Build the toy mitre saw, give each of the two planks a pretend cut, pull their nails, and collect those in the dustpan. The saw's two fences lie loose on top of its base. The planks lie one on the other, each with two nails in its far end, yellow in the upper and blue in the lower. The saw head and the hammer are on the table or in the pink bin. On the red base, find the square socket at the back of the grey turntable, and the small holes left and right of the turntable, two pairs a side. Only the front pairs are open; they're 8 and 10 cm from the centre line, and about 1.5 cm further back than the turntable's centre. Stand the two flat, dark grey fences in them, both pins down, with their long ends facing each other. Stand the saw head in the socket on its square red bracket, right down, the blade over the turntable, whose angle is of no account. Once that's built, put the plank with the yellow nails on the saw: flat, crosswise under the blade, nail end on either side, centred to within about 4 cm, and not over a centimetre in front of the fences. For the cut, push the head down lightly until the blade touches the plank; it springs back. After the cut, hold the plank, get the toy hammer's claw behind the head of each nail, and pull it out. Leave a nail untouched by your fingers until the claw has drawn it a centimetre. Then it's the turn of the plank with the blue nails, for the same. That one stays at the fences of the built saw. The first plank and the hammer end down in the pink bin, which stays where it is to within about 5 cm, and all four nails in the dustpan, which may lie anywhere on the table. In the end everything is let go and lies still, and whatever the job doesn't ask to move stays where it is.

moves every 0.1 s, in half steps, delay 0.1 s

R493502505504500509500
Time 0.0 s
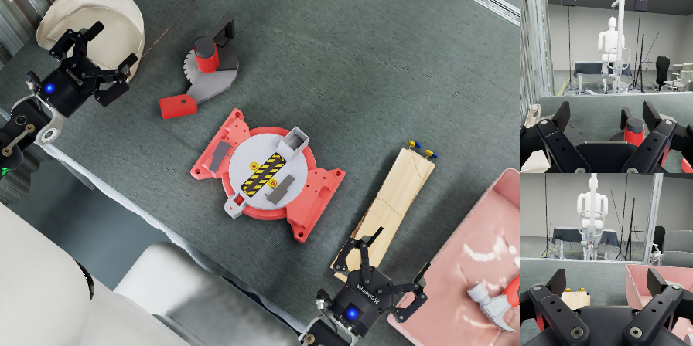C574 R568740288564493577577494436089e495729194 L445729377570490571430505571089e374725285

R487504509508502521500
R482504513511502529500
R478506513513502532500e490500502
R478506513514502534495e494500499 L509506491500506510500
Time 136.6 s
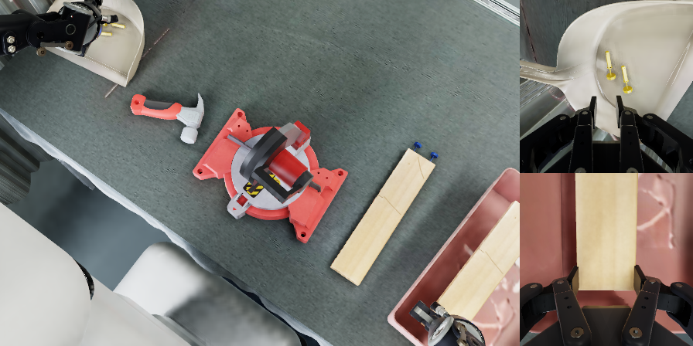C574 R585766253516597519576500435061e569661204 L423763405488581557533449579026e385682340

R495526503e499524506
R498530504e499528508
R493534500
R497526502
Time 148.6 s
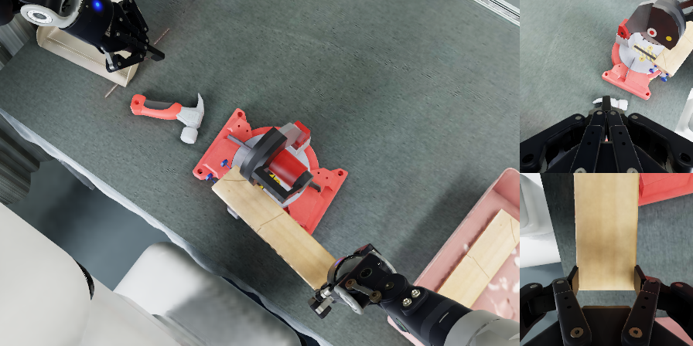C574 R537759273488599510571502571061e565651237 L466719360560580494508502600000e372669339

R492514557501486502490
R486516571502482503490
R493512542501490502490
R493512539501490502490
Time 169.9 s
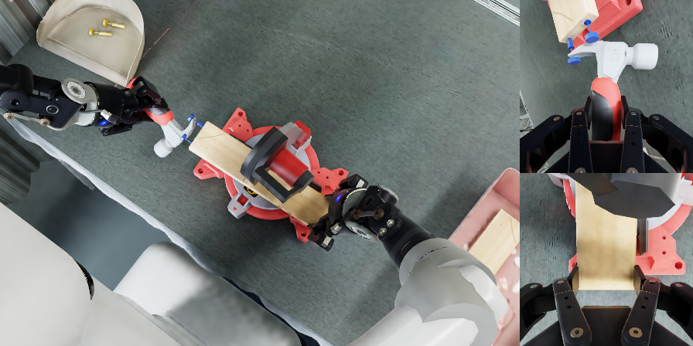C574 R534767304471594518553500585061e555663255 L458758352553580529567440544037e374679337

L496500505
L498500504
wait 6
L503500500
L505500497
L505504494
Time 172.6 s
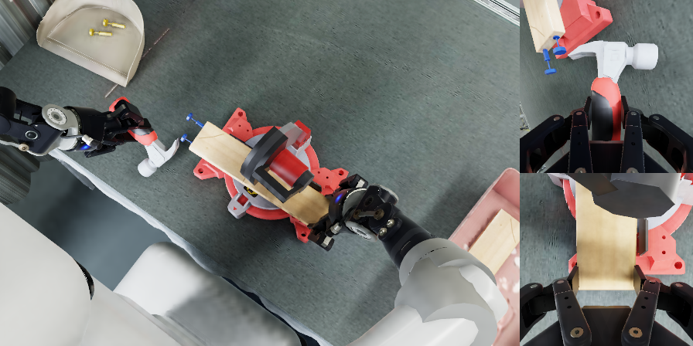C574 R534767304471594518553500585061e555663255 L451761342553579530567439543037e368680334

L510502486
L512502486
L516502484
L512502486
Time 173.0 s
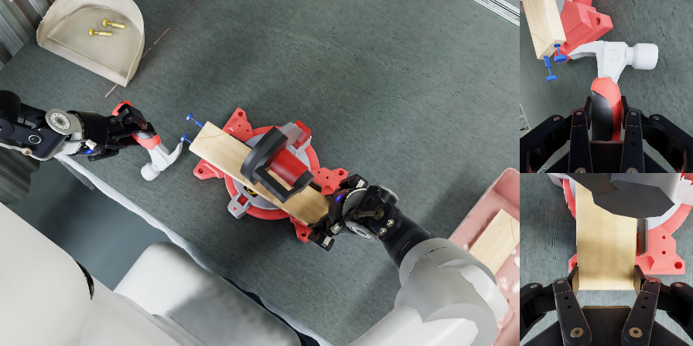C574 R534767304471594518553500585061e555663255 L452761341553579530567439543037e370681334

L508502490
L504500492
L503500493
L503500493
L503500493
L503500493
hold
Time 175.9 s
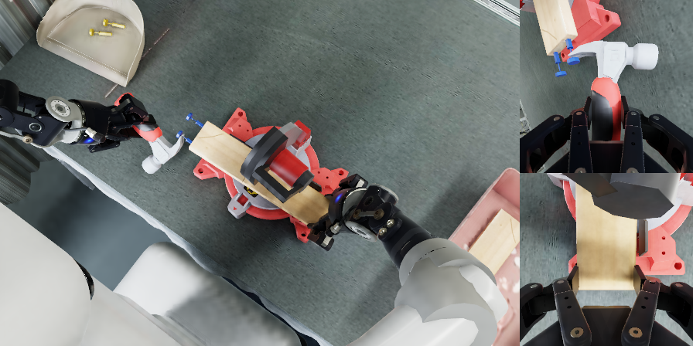C574 R534767304471594519553500585061e555663255 L453759344554579527567439543037e369679335

L497500507
L497500507
L499500506
L499500506
L499500506
L499500506
L499500506
L498498504
L498498504
L498500504
L498500504
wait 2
L495500503
L495498503
L498500501
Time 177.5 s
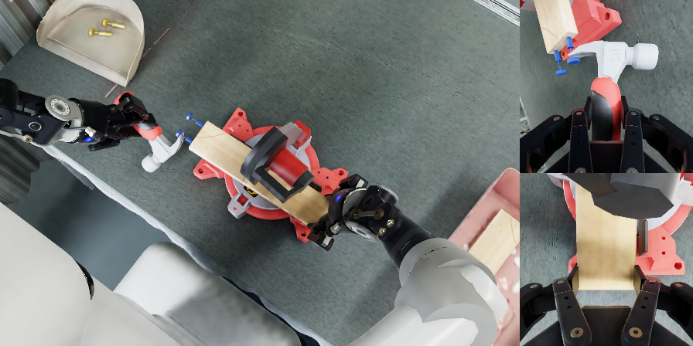C574 R534767304471594519553500585061e555663255 L453759344554579528567439543037e369679335

L502502499
L501506494
L499508488
L495512486
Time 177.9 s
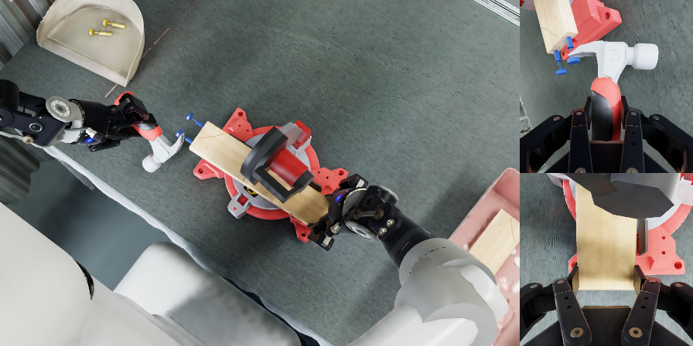C574 R534767304471594518553500585061e555663255 L453759344554579529566439543037e369679335

L492516481
L486514483
L484510487
L479510491491496501490
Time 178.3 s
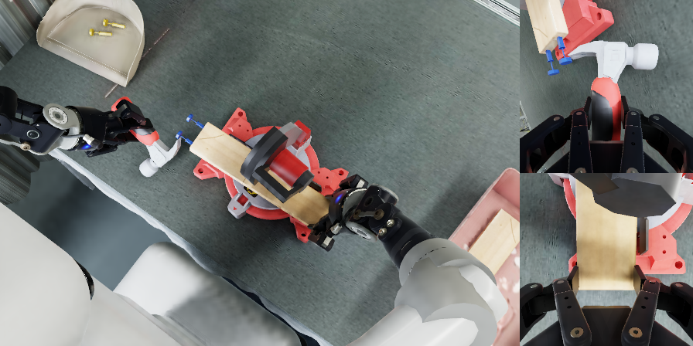C574 R534767304471594518553500585061e555663255 L451761343554579529566439543037e368680334

L478510489486492500490
L478512486480488502490
L480514482475482506490
L491516491472480505490
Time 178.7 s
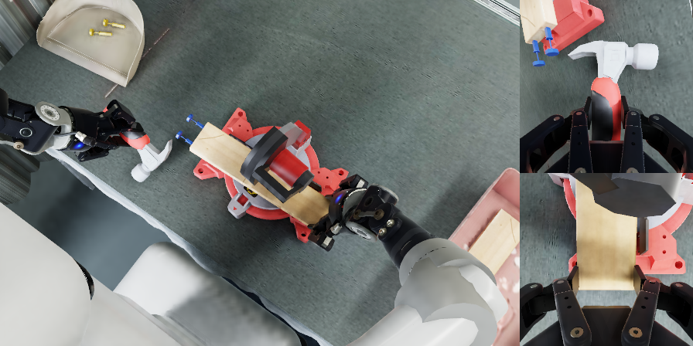C574 R534767304471594518553500585061e555663255 L446763341550583524563446555037e367679333

L501518502471480504490
L521516522471480504490
L532514539471480504490
L542512549472482502490
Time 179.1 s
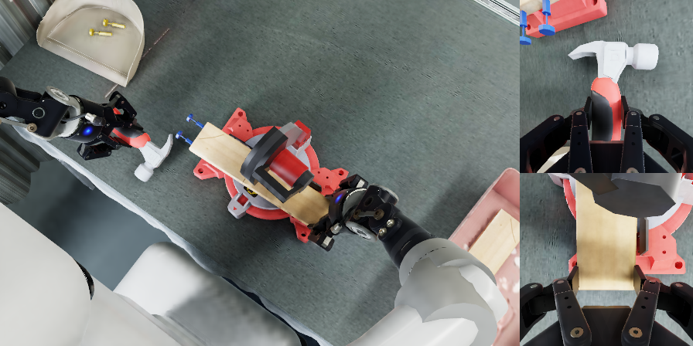C574 R534767304471594518553500585061e555663255 L447767344543589512555463575037e370680335

L541514552472482505490
L529506531484490502490
L526506523484488502490
L523514525475484503490
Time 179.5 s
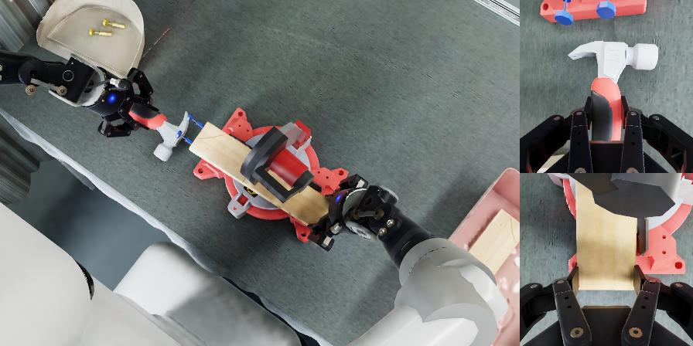C574 R534767304471594518553500585061e555663255 L453770353540592502546478586037e379683338

L524506520486490500490
L518508515484488502490
L515512511477486502490
L517508510484490502490
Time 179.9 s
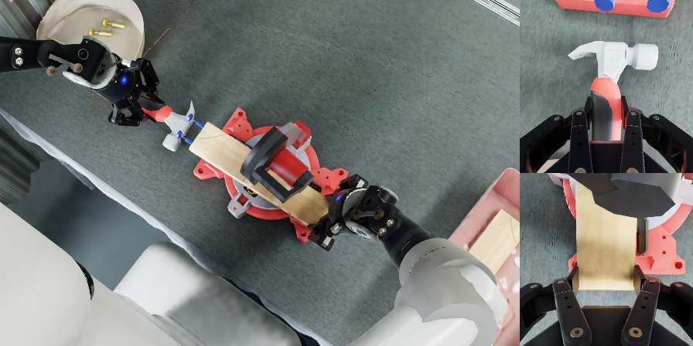C574 R534767304471594518553500585061e555663255 L456772358538592493536492593037e386685339

L513510505488492501490
L511512502488494501490e532496507
L510512500490496500490e531494510
L507508503494498502490
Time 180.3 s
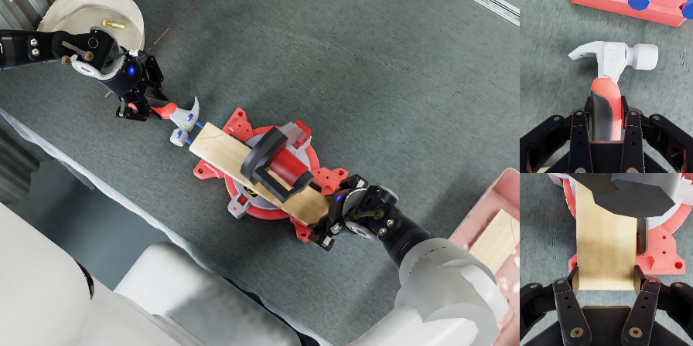C574 R534767304471594518553500585061e555663255 L457774361537592487530501595037e392686340

L505510497
L505512494
L504514492497500500490
L503510493497500500518e512496504
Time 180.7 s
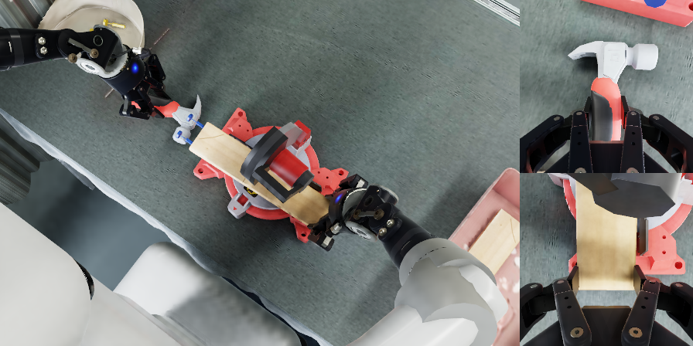C574 R534767304471594518553500585061e555663255 L458776362537592486529503596037e396686341

L501504492497500500518e511492505
L503500493498502501515
L505500494
L504500492
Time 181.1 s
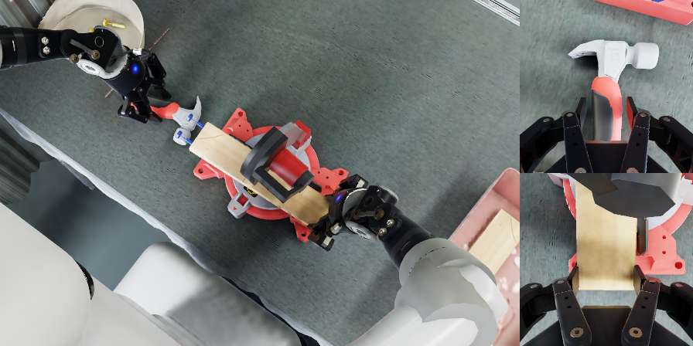C574 R534767304471594518553500585061e555663255 L458777362537592486528503596053e397686341

L503500493
L503500493
L503502493
L503502493
L503500493
L504500492
L503502493
L503502493
L504500492
L503500490
L503502490
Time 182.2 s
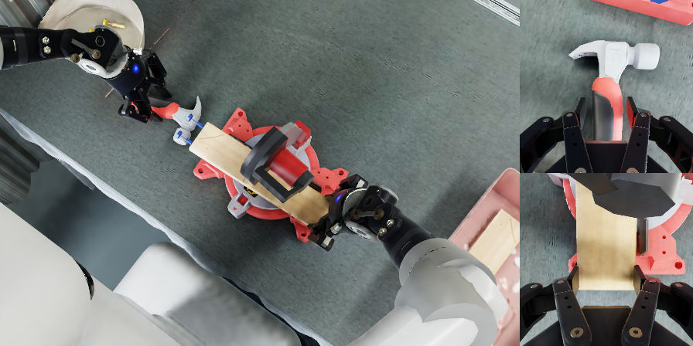C574 R534767304471594518553500585061e555663255 L458777362537592486528503596053e397686341

L503502493
L503500493
L503500493
L503502493
L497484495
L489468498
L491458494508502497500
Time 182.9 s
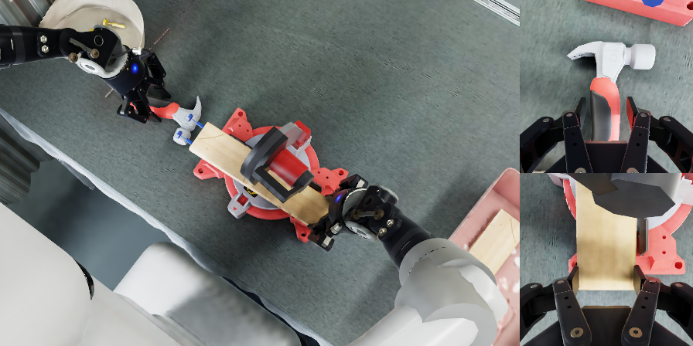C574 R534767304471594518553500585061e555663255 L457775361536592486529504596053e395684341

L498454484513506498500
L507458468520510498493
L517462461527510496493
L521466451529512496489e476476500
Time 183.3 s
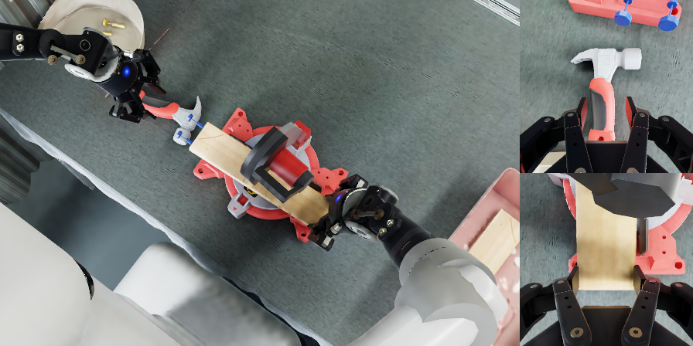C574 R534767304471594518553500585061e555663255 L457767358537593497532490594049e387678342

L525466448532514497493e486482500
L522466445530514498490
L522468445530514498493
L524470447530514498493
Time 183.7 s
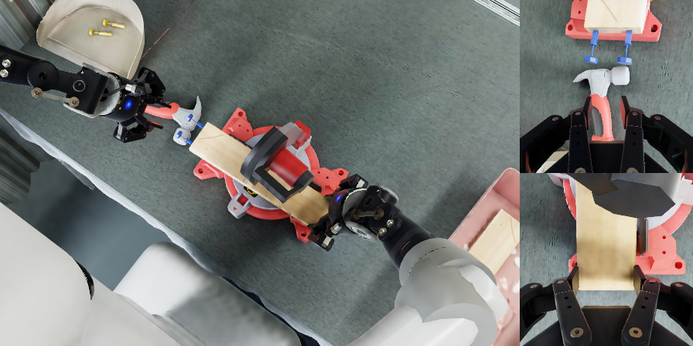C574 R534767304471594518553500585061e555663255 L461760349538591518540466585037e384676342

L524472444530514498500
L523482449526512499500
L522492458519510499500
L515498472509508499500
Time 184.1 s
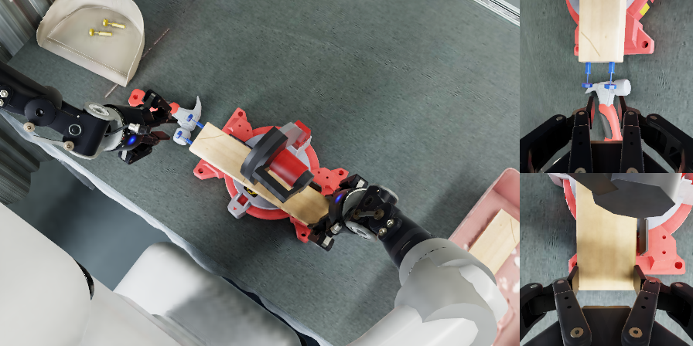C574 R534767304471594518553500585061e555663255 L466754341541584536545447572032e387678342

L511508485503506500500
L513512494503502500500
L513514494502502499500
L507510493
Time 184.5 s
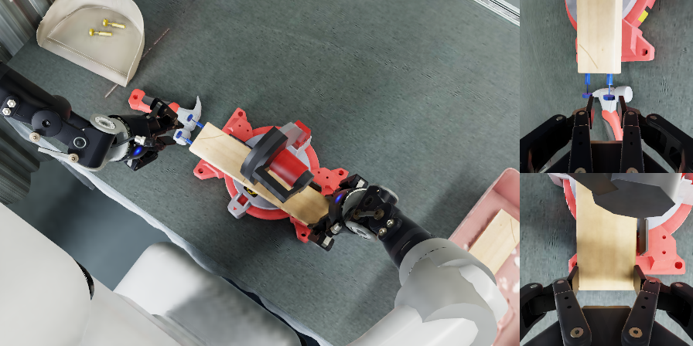C574 R534767304471594518553500585061e555663255 L468755340543582538547444568032e390680342

L504510495
L506512498
L508514497
L507512495
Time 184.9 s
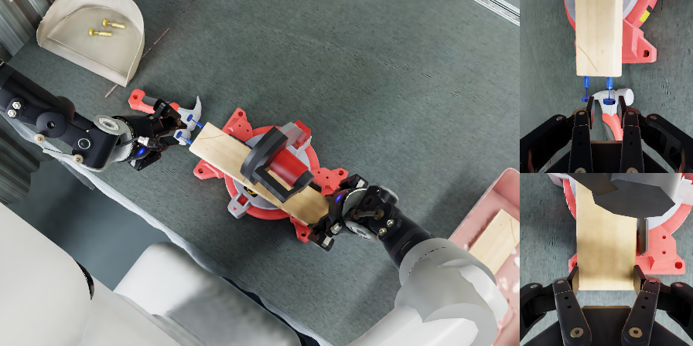C574 R534767304471594518553500585061e555663255 L469757341543582538547443568032e391681342

L504508495500502500493
L501504494500502500493
L500504493498502501487
L500502493498500501487
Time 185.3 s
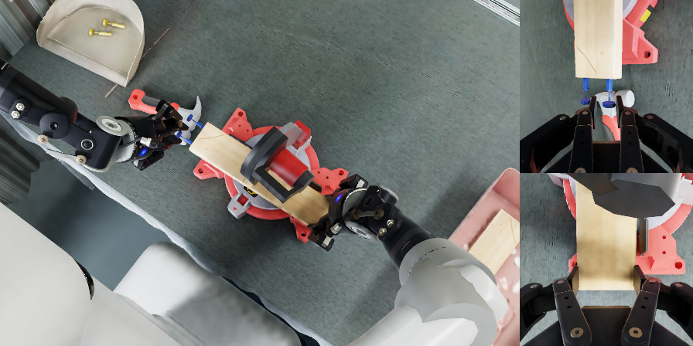C574 R534767304471594518553500585061e555663255 L470758341543582539547443567024e392682342

L500502493498500501487
L503502493497502500490
L503502493497502500491
L501502492497502500495
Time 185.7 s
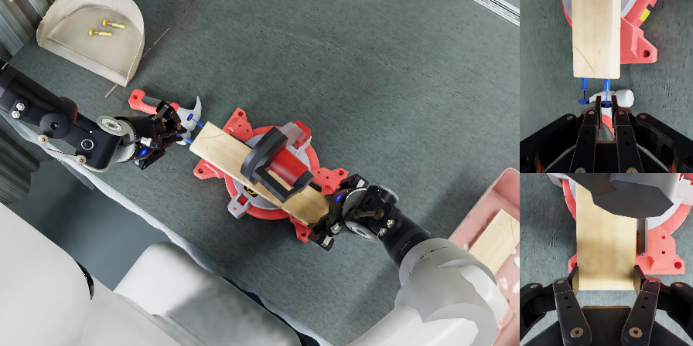C574 R534767304471594519553500585061e555663255 L470759341543582539547443568015e392682342

L501502492500500500495
L503500493500500500494
L503500493
L503500493
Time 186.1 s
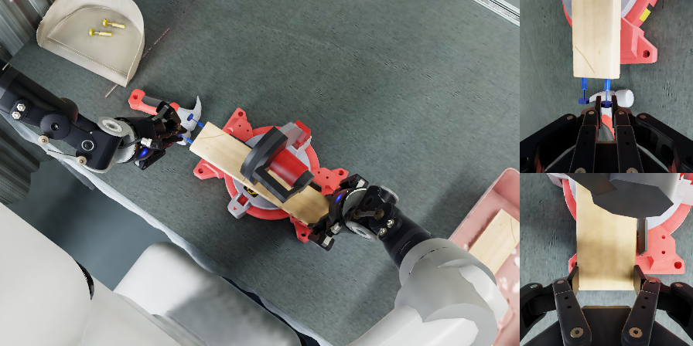C574 R534767304471594519553500585061e555663255 L470759341542582539547443568015e392682342

L503502493
L503502493
L501500494
L501500494
L501500494
L501500494
L501500494
L501502494
L502500496
L500500497
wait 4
L494500502
L487500506
L477500519500498503490
L466502531501496504490
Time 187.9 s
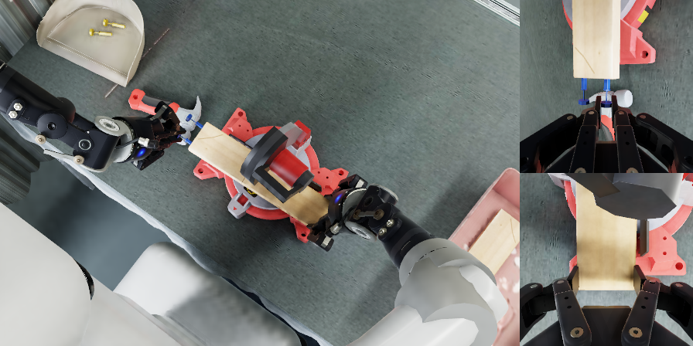C574 R533767304470594518553500585061e555663255 L469758341544582538547444568015e391681342

R506502498 L454506552504488509490
R510504493 L442512570505482514490
R513506491 L452510563505484511490
L469504546505488507490
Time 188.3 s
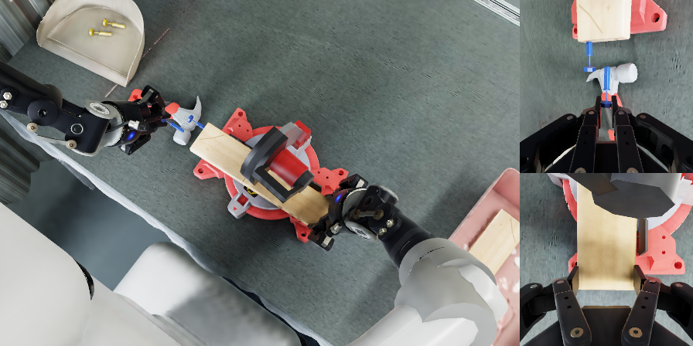C574 R534767304471594518553500585061e555663255 L461759349537583541545445570015e387678342

L462506556504486509490
L456504566505484511490
L456500563504486509490
L453498562503486508490e477496495
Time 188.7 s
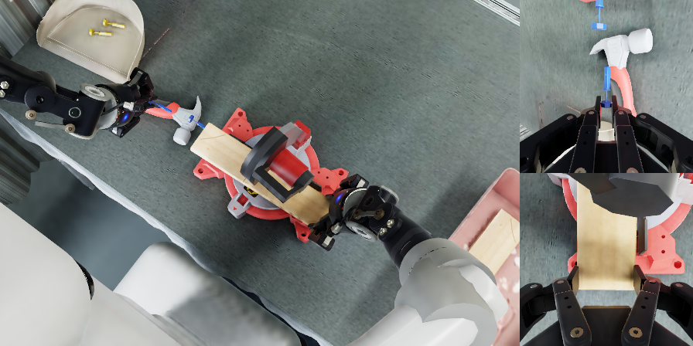C574 R534767304471594518553500585061e555663255 L454761360527585546543447573015e384677342

L452496563505486507490e477496495
L451498559503486508490
L450496557504488509490
L452492561506488508490
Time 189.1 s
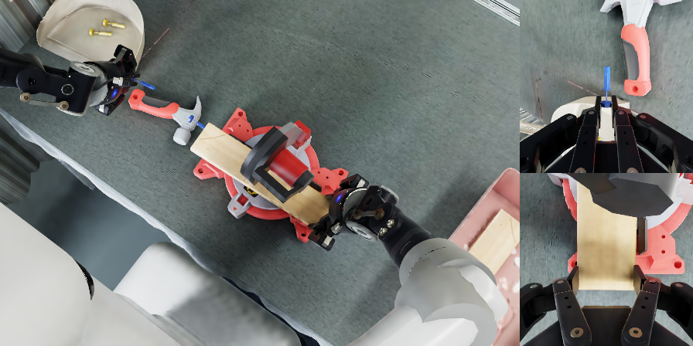C574 R534767304471594518553500585061e555663255 L445760372519585549539447576015e381675341

L449494560503488508490
L449496560503486508490
L451496559503486508490
L461504559504484509490
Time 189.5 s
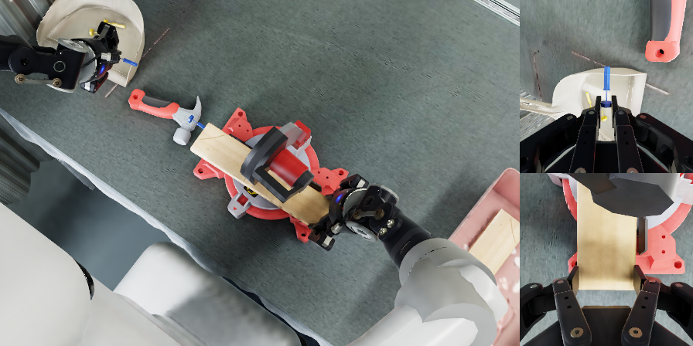C574 R534767304471594518553500585061e555663255 L435760383510585552535448578015e379673341

L464512567506480513490
L481512543504488509490e518520502
L491522533501488509490e530530501
L493536535502482510490
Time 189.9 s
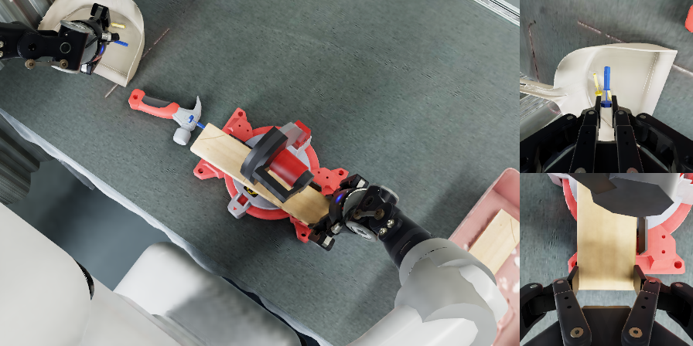C574 R534767304471594518553500585061e555663255 L429762394498583555531448580015e383676341

L500530527504486509490
L499528516502492506490
L498526511501494504490
L499524508502494503490
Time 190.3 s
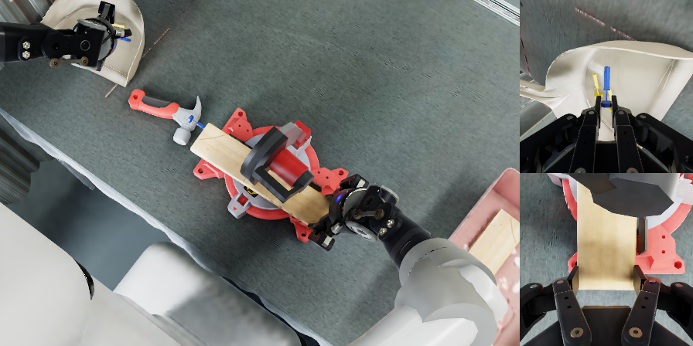C574 R534767304471594518553500585061e555663255 L429768399489582556527448581015e391681342

L497520507502494503490
L496514505
L498512504
L497514502
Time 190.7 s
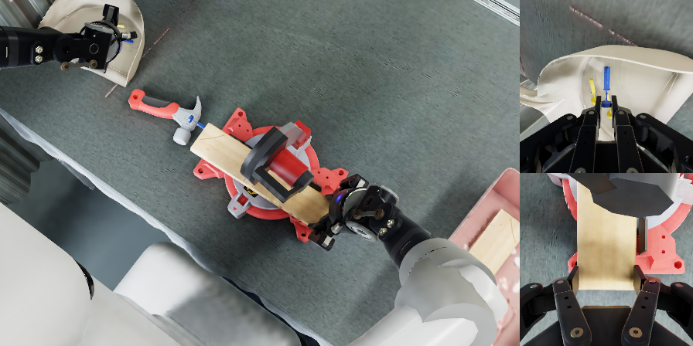C574 R534767304471594518553500585061e555663255 L430772400487582556526448581014e395685341

L497514500
L496514501
L495510503
L495504503501500502514
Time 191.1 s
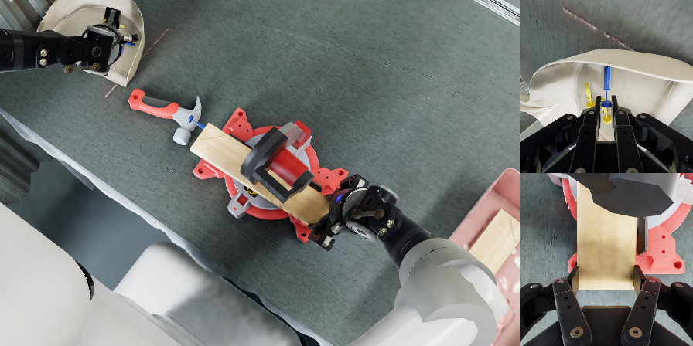C574 R534767304471594518553500585061e555663255 L430775400487582556525448582014e396686341

L497502502501500502514
L497500502500498500510
hold
L497500502
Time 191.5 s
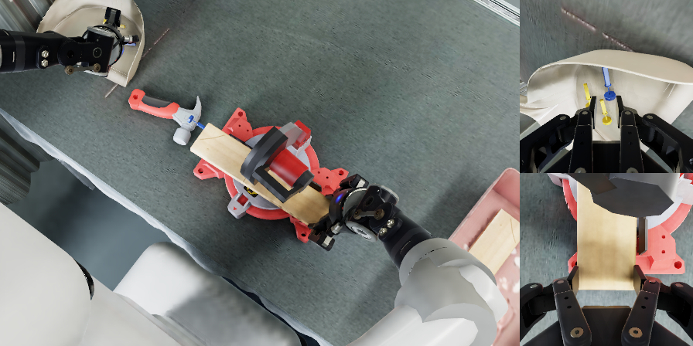C574 R534767304471594518553500585061e555663255 L430775400487582556526448582026e396687341

L497500502
L497500502
L497500502
L497500502
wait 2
